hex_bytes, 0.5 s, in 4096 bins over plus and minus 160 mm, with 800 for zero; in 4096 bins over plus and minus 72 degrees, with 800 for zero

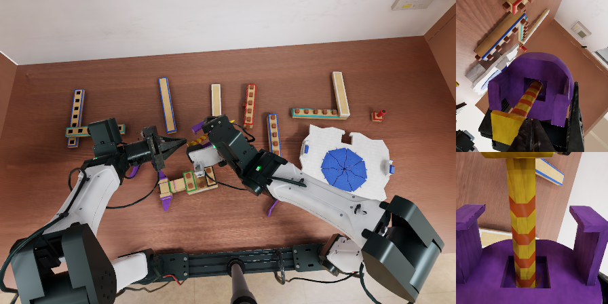R -41 626 272, -43 59 68, -30 -80 52, 85. L -127 618 244, 89 26 39, -8 -74 67, 0. Camera 786, 0 95 32, 100 0 0

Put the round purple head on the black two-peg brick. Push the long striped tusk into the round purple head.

7E67E780C8098007F78A381277698E82C81F79AFE7
